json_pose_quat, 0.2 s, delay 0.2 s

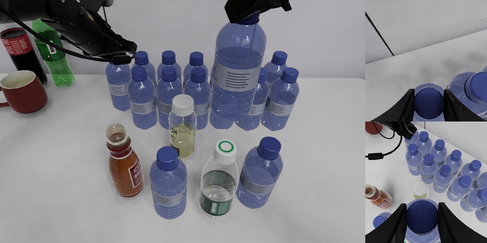R 319 -84 343, 55 41 -73, 59 -81 0, 29. L 546 143 153, 63 -20 -75, -31 -95 -1, 29. Camera 34 -16 440, 72 0 -70, 1 -100 1
{"right": {"position": [0.319, -0.084, 0.343], "rotation": [0.116, -0.884, -0.290, -0.349], "gripper": 0.029}, "left": {"position": [0.546, 0.143, 0.153], "rotation": [0.053, 0.924, -0.147, 0.349], "gripper": 0.029}}

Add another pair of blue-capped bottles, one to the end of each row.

{"right": {"position": [0.320, -0.083, 0.354], "rotation": [0.122, -0.876, -0.287, -0.368], "gripper": 0.010}, "left": {"position": [0.540, 0.145, 0.167], "rotation": [0.054, 0.926, -0.144, 0.344], "gripper": 0.053}}
